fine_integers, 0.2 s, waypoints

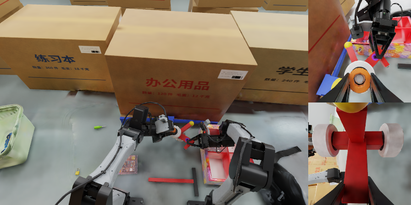R 271 -115 138, 7 92 -38, 26 -38 -89, 28. L 291 -12 219, 26 -87 -42, -96 -20 -20, 31. Camera -57 55 863, 62 2 -79, 5 -100 1
27055,-11501,13769,-19543,-2171,-2381,2803,29071,-1180,21850,16650,-15450,12502,3106

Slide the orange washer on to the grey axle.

27074,-11494,13773,-19532,-2160,-2378,0,29636,-1592,21189,16668,-15445,12603,0
